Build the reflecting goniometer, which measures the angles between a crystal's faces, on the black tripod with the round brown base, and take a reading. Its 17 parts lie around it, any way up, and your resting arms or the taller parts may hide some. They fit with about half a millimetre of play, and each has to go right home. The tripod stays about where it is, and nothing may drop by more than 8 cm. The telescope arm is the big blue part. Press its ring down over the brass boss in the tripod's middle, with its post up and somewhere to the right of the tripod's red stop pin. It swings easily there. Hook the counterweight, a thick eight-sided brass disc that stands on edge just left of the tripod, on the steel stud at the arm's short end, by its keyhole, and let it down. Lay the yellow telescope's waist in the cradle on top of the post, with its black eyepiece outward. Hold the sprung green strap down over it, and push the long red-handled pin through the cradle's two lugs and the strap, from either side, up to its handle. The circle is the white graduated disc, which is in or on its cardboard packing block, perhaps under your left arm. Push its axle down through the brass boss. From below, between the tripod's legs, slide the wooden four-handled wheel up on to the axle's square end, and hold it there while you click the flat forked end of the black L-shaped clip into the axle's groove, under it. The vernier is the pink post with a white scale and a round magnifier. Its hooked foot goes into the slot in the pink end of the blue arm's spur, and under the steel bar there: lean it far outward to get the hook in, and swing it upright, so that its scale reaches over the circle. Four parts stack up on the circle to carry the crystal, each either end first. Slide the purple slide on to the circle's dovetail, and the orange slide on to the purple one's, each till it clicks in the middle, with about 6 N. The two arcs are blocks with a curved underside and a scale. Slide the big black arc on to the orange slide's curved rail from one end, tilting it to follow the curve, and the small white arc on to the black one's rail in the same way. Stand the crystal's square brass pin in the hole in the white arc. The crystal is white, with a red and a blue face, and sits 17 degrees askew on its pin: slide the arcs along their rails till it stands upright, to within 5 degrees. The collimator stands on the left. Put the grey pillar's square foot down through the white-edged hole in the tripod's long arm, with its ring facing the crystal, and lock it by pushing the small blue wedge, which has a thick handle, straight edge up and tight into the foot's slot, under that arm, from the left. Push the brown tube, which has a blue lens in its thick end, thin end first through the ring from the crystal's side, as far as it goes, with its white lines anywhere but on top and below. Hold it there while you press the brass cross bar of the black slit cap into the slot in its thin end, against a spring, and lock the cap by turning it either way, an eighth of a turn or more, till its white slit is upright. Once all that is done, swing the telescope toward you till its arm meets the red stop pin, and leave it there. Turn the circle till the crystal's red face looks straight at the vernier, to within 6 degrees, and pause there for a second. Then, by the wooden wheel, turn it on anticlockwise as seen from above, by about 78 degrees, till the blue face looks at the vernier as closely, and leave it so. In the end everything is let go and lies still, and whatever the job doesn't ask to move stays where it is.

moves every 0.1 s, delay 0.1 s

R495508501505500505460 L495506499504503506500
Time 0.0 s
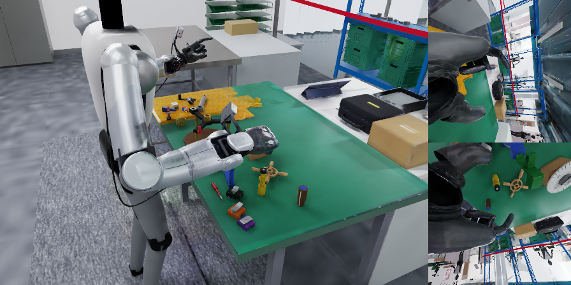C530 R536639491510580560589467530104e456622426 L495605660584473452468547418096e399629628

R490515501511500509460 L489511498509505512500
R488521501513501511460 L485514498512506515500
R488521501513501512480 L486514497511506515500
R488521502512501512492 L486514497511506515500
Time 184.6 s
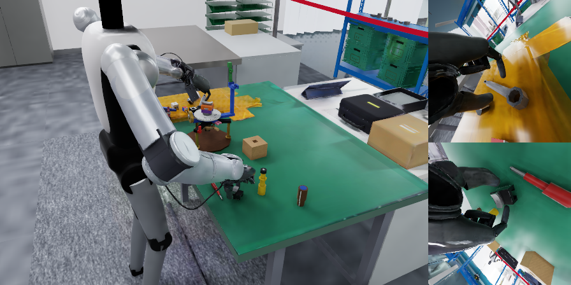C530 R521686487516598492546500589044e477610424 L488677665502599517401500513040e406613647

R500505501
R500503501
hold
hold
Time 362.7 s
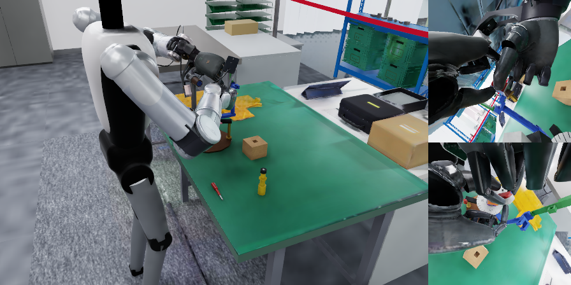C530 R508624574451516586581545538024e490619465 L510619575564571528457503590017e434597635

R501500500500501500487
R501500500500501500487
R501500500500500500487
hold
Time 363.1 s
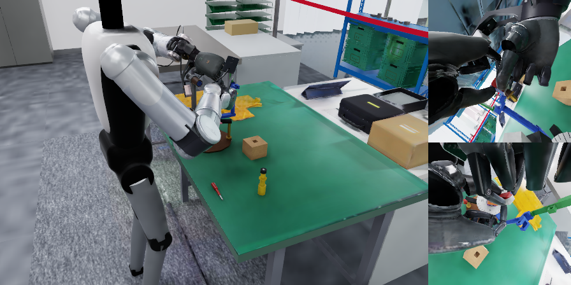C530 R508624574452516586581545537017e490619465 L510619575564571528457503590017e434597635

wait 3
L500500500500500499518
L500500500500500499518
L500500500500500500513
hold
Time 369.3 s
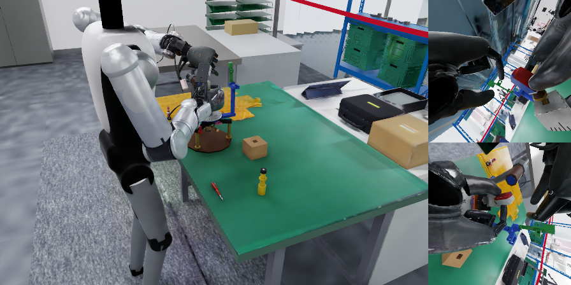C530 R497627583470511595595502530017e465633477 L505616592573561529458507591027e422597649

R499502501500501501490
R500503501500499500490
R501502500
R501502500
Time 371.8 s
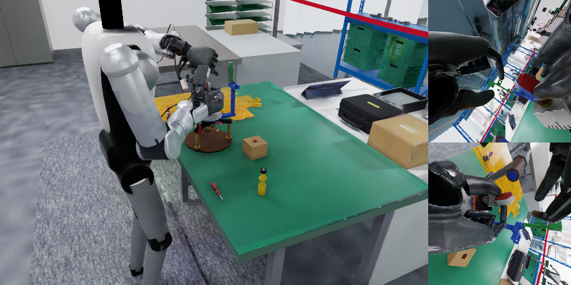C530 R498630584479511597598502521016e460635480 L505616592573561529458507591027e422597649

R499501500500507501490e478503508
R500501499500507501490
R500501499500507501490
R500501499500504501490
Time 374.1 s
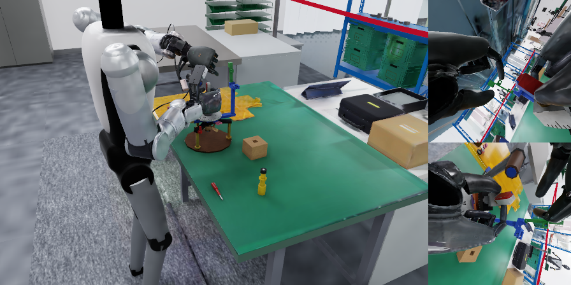C530 R498630584491511599600502509024e451636483 L505616593573562530457508590027e422597650

R500500491500500500507 L518494531496488502500
R503500483500496500500 L510494532495486503500
R506499475500492500500e504503475 L503494534493483503500
R511493469502490497500e509502470 L492496532493482503500
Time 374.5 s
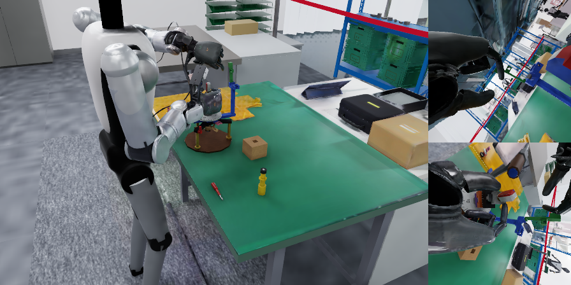C530 R498629579486510599599502514030e452636478 L510614606564567538441511580027e421597650

R511486469506489496500 L483498528493483503500
R508490479504493496500 L486499515495490502500
R507487483506496495500 L483500514495490502500
R506479483510495493500 L476500518494486503500
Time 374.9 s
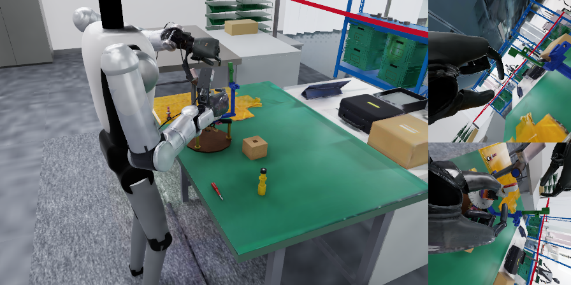C530 R501625569474505596597497526030e456636469 L505614616553572545425515565027e416600652

R507484486507497494500 L481500514495490502500
R506484486508497494500 L480500513495490502500
R506479483511495493500 L474500518494486503500
R506485487507497495500 L480500514496490502500
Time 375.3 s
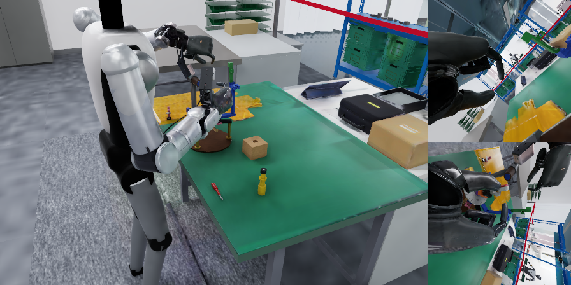C530 R503616563468494595594484531030e460635465 L496613622542577548414516549027e411604652

R506486487507497495500 L480503513496490502500e486510500
R506480484510495493500 L474504517494487502500
R507485487507497494500 L478503513495490502500
R504494495503499498500 L478510510496491502500
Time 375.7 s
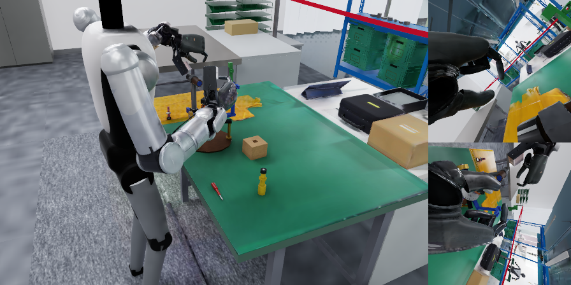C530 R505609557462486591590472533030e464634463 L487614629531582548407516534027e405610651

L475516510495489502500
L473520510495489503500
L476524506496492502500e474524483
L478529502497495501500e471522483
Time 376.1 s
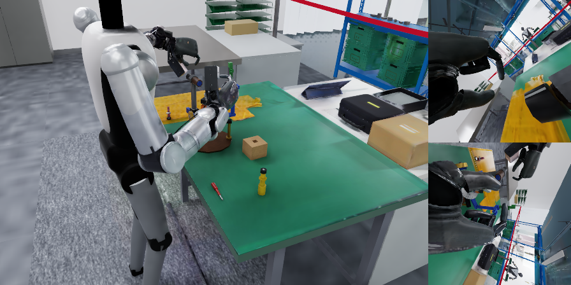C530 R506608556461485591590471533030e465634462 L478620634522585548403515519027e397616648

L477533499496496502500
L485521500498497502500
L486521501499497501500
L484526501499497500500e474512486
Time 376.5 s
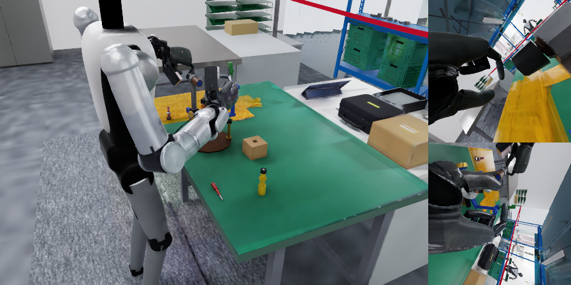C530 R506608556461485591590471533030e465634462 L471630634518587546402514513027e386622643

L480534500498497502500e469513482
L487523497497497502500
L487522499498497501500
L484526500499497500500
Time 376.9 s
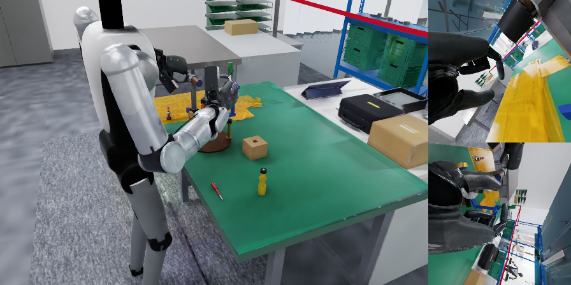C530 R506608556461485591590471533030e465634462 L465641634516588545401514508027e376626638

L479535501499496502500
L486523500499498502500e482505486
L486523499499498502500e483505486
L484527499498496501500
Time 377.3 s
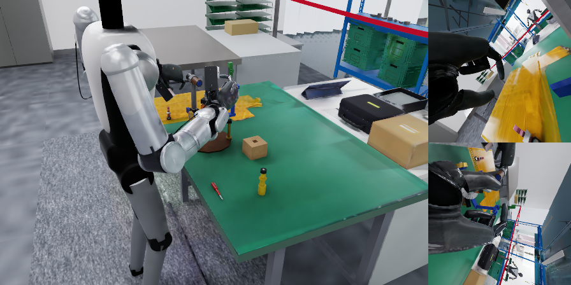C530 R506608556461485591590471533030e465634462 L459650635514588545401513505027e369627635

L481532500498496502500
L486522500
L488518501499498501500
Re495502502 L490516501
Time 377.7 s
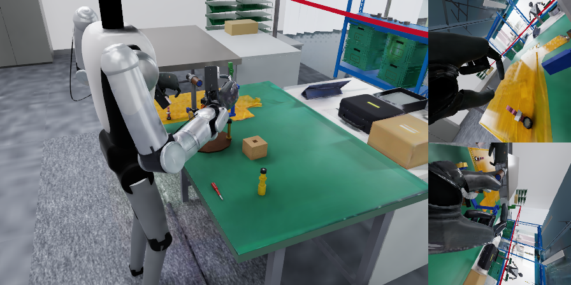C530 R506608556461485591590471533030e464634463 L454660634511589544401512501027e362627632

Re495502503 L490516501500498501500
L492513501
L494511499499498500500
L495509499
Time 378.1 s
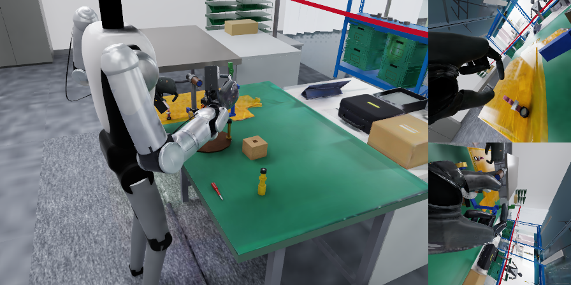C530 R506608556461484591590471533030e463634463 L450666635510590544401511499027e359627631

L496507499
L497505500
L497504500
L497504500
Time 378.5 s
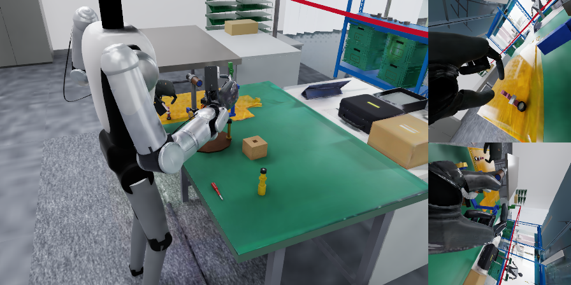C530 R506608556461484591590471533030e463634463 L449668635510590543401512498027e358627630

L497505501500499501500
L498505501e499502494
L499502500
hold
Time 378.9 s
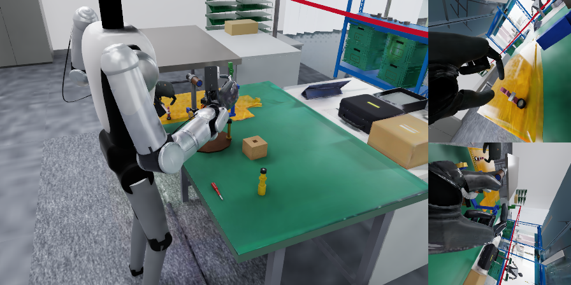C530 R506608556461484591590471533030e463634463 L448670635509590543401511497027e357627629

hold
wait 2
L501507503500500500492
L501513506500500500492
L501512506
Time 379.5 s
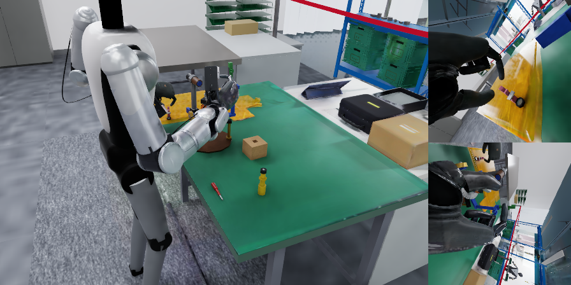C530 R506608556461485591590471533030e463634463 L448672636508590543401511497025e357627629

L501509504
L501509504
L501509504
L501507503
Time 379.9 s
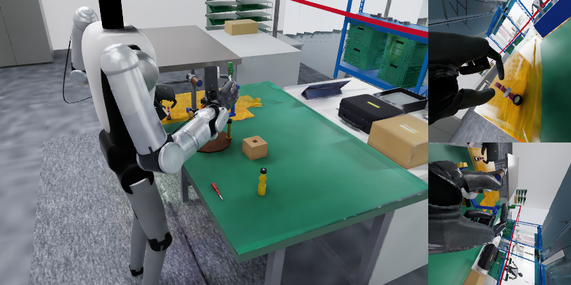C530 R506608556461485591590471533030e463634463 L448676638508590543401511497023e358627629

L501505502
L501505501
L501505502
L501505502e502498506
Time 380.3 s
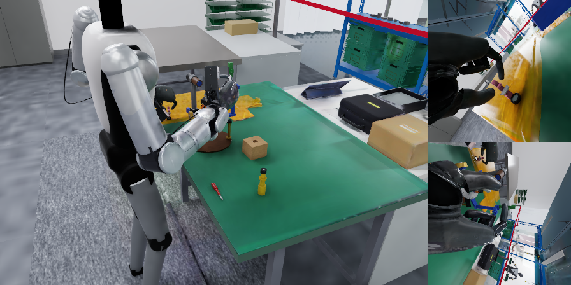C530 R506608556461485591590471533030e463634463 L448678639508590543401511497023e359627629

L501505502e502498506
L500503502
hold
hold
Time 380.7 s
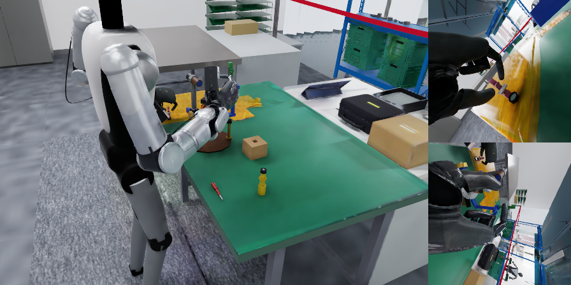C530 R506608556461485591590471533030e463634463 L449679639508590543401511497023e359627630

hold
L500500500500500500478
L500500500500500500478
L500500500500500500495
